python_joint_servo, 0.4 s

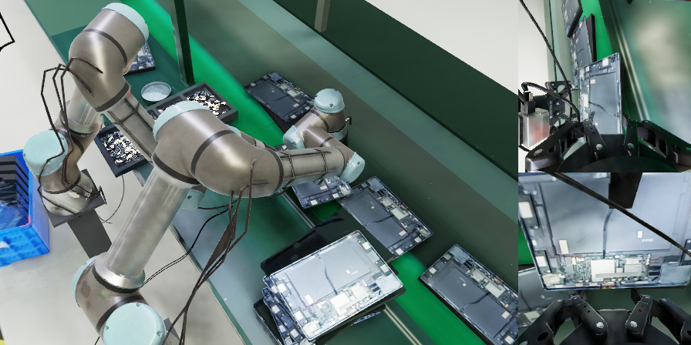R joints 98 -47 79 -137 -97 23, 763 -95 43, 27 -8 -96, 28 96 0, 87. L joints 41 -57 118 -190 -68 -115, 609 -43 63, 67 -20 -71, -69 20 -70, 57. Camera 34 -684 1096, 36 52 -77, 83 -56 1
right.servo_j([1.704, -0.826, 1.387, -2.390, -1.689, 0.405])
right.gripper.move(0.087)
left.servo_j([0.717, -1.002, 2.053, -3.313, -1.183, -2.000])
left.gripper.move(0.057)

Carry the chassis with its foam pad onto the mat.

right.servo_j([1.711, -0.889, 1.504, -2.439, -1.689, 0.411])
left.servo_j([0.663, -1.045, 2.131, -3.337, -1.146, -2.047])
